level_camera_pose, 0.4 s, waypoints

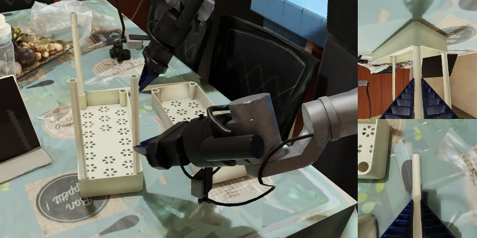R -96 641 1138, -52 84 -13, -24 0 97, 14. L -63 539 714, -69 52 50, -59 -1 -80, 14. Camera 655, 1 55 84, 100 -3 0
R476660534448584487476500597014 L484635429431552550441499420014

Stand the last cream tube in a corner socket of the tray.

R476655534448585487477501597000 L485636428432553551440500420045
